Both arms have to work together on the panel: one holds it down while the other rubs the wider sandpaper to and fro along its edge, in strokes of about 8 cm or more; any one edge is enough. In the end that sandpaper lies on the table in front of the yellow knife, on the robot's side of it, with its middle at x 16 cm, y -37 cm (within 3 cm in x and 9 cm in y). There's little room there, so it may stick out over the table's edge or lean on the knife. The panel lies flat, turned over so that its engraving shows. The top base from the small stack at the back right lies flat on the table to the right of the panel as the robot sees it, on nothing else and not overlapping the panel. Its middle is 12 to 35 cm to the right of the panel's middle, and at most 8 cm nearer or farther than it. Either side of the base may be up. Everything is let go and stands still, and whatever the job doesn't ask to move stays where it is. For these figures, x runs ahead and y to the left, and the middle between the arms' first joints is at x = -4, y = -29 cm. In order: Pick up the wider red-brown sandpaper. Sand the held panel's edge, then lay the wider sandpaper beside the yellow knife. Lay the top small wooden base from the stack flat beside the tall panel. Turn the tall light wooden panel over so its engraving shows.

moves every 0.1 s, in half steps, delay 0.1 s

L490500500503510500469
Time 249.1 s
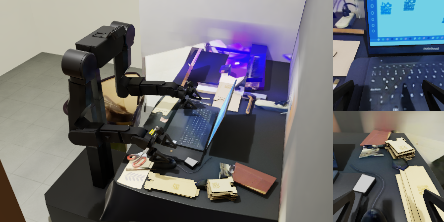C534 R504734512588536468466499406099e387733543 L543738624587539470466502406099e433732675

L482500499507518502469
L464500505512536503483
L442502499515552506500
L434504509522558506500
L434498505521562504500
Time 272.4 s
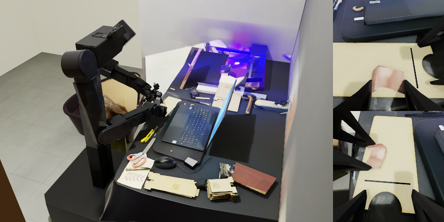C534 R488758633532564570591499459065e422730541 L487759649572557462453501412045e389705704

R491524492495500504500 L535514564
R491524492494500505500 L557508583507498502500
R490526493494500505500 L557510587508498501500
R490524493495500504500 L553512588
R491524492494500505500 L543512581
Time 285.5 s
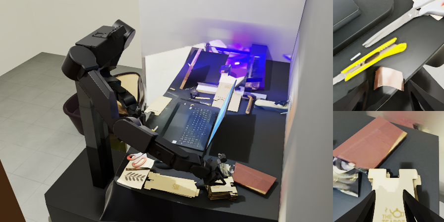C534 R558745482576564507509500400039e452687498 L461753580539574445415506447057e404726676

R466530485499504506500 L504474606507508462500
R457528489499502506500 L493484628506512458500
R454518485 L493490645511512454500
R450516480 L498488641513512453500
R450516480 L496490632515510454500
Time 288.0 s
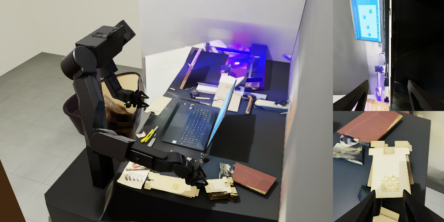C534 R539742480574567506508500400039e429698492 L468759661591500458500600500057e395701712

hold
hold
R503504498500500500540 L503500498500500500467
R505506496500498500540 L506500498500500500467
R507512502501496502540 L515498494500500500481
R510518503500498503523 L521496492
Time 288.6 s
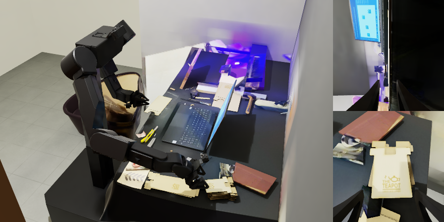C534 R539743480575566507509500400080e429698492 L469760661591502458499600501023e395701712

R512516503498498501511 L527490490
R512522513 L530488487
R510526510 L532486489
R506528505 L529488488
R506520495 L522488493
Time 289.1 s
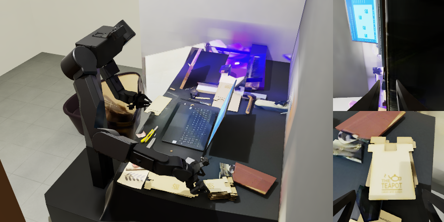C534 R540747480575566508510501400096e431698493 L473761658591503458498600502023e397703711

R507514492 L518488497
R509506496 L512488499
R507504502 L508488501
R509502508 L508490501
R509502508 L508490501
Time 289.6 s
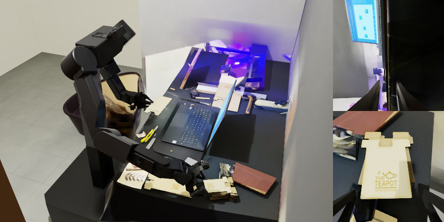C534 R540749478575566507509501400096e432697492 L475760657591502458499600502023e398704711

R509502508 L508490501
R508502507 L506492501
R506498505 L503496500
hold
hold
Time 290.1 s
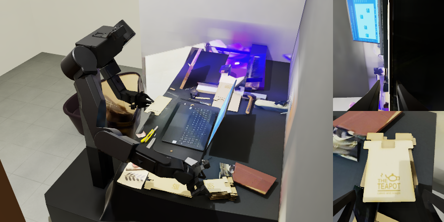C534 R541750479574566508510500401096e433697493 L476759658591501458499600501023e398704711

hold
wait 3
R500500500500500500467 L500500500500500500477
R500500500500500500467 L500500500500500500477
R500500500500500500481 L500500500500500500491
R500500500500500500493
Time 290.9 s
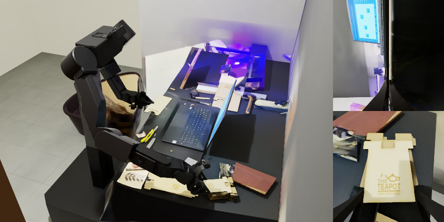C534 R541750479574567508510500401071e433697493 L476759658591501458499600501002e399704712

R500500500500500500493
R500500500500500500493
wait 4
R500494500 L500488500
R500488500 L500476500
R500472500 L498464501491500502498
R497462500 L495462504486500505498
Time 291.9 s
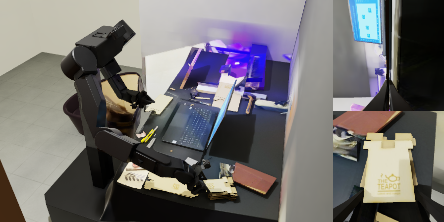C534 R541749479573568508510500401070e433697493 L479756657591500459500600499002e400703713

R486450498 L487456502475502514498
R466446488 L487444502460500520498
R426456485 L488426497448504521498
R404460492 L492416496436504525498
R407466537498494497490 L490412493426506528498
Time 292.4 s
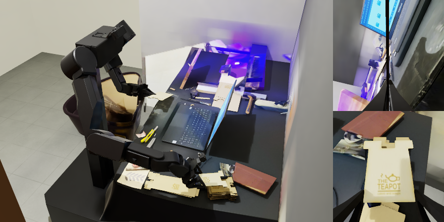C534 R532740479573568508510501401070e423699491 L480743661593501463485592463002e405694722

R426464575498492494490 L491412494418504531498
R448462624498488491490 L490420490412504533498
R457468649500486493490 L492426493406502535498e531444534
R461472661502482493490 L494442495402500533498
R461474666502482493490 L500456507402496533498
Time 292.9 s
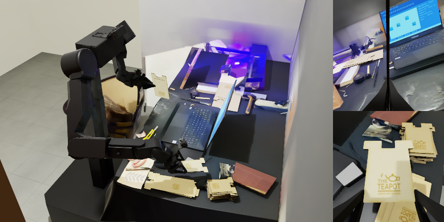C534 R516737500572569510514500401070e404707493 L479728661593502463464524410002e419682734

R453482657501476494490e466542545 L507486510406498531498
R445492661502464496490e469534538 L509508516410498530498
R441500651502458496490 L507544522416496531498
R436502645502454496490 L506572528421496531498e499528488
R434506642502454499490 L509590528429496528498e494550479
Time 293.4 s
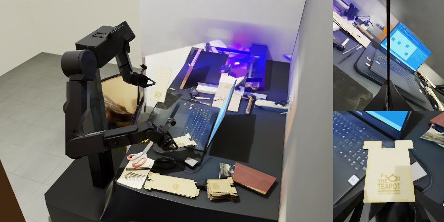C534 R504736537568567530540500408070e398715502 L479727662594499465474429434002e422677737

R432508643500452500490 L503596528433492527498
R433508645502452499490 L498602524444494525498
R433506645504452499490 L496596518451496521498
R436514642503454500490 L496586518464496519498
R443516637502456499490 L493572510475500514498
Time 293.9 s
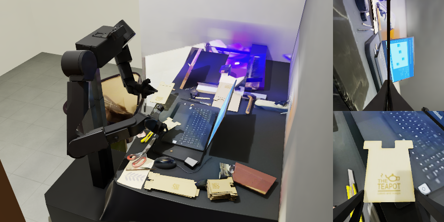C534 R489740571549568554574500433070e400718506 L482744666595498469494401490002e425690731

R454522632504458499490 L492558509487498510498
R465532621503460500490 L492548503498498504498
R482546596500470503490 L492540503
R491552579500478503490 L492538503
R495552551501488504490 L494532505
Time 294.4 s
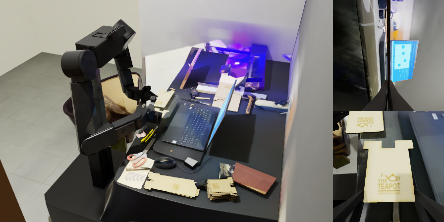C534 R480748602529567569593499462070e410724517 L482754667595499469499400500002e427697726

R502550529 L492530503
R503544508 L494524502
R498538504 L496520501
R497526502 L494516502
R494518502 L494512502
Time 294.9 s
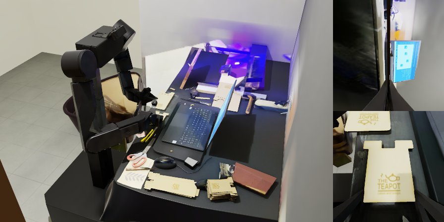C534 R481758608526567570594500465070e413726521 L482758667595499469499400500002e427700724

R494508502 L493512500
R494506502 L494510499
R496504501 L494510499
R496502501 L494508499
R494502502 L498504501
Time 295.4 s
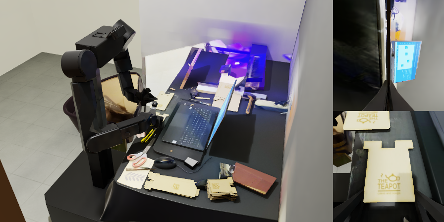C534 R481759608526567570594500465070e413726522 L481759667595500469499400500002e426700724

R494502502
hold
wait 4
R498502501500500500516 L500500500500500500533
R498502501500500500516 L500500500500500500533
R498502501500500500512 L500500500500500500524
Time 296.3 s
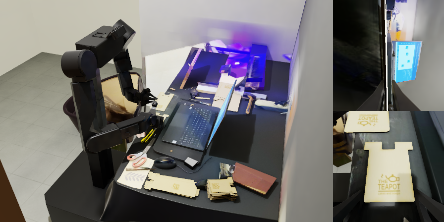C534 R481759608526567570594500465079e413726522 L481759667595500469500400499020e426700724

L500500500500500500506
hold
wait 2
R500494500 L494500502
R500486500 L490500503
R499466498 L472502509
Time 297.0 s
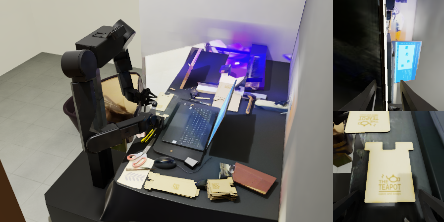C534 R481759608525567570594500465085e413726521 L481759667595499469499400500035e426700724

R499448496 L458502514
R495432476 L446506518
R491426454504500495500 L443506520
R481430407500502493500 L456506515
R471432384498502494500 L468504511
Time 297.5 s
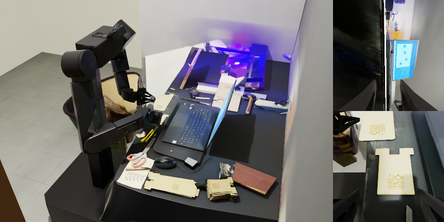C534 R477749604523567571594503467085e411723517 L473759670595499469499400501035e421699724

R466432378498502494500 L482502506
R465434386498500494500 L488502504
R473448418498500494500 L491500502
R484464442498500494500 L491500502
R490474477 L491500502
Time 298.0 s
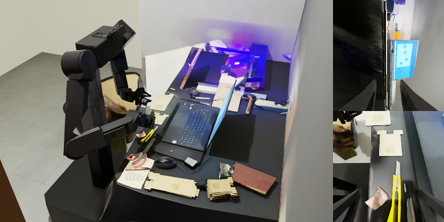C534 R469737578524568569594502466085e400711497 L471759671595499470499400501035e420699724

R497484490 L491500502
R498488494 L491500502
R499488496 L496500501
R499488496
R499488496
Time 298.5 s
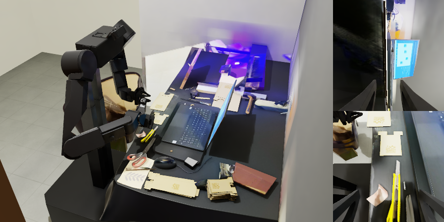C534 R468735577524567570594501466085e398709495 L470759671595499469499400500035e419699724

R499492496
R500496497
hold
hold
hold
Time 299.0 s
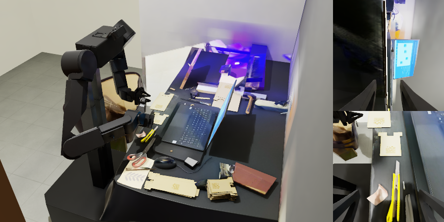C534 R468734577525567570594501466085e398709495 L470759671595499469499400500035e419699724

hold
hold
hold
hold
hold
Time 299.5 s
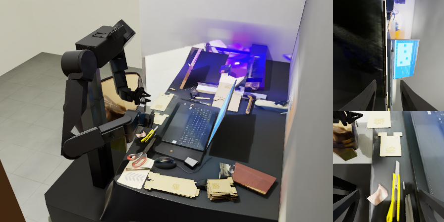C534 R468734577525567570594501466085e398709495 L470759671595499469499400500035e419699724

hold
hold
hold
hold
hold
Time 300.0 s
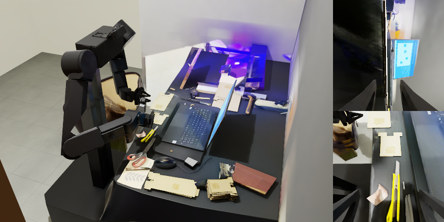C534 R468734577525567570594501466085e398709495 L470759671595499469499400500035e419699724

done
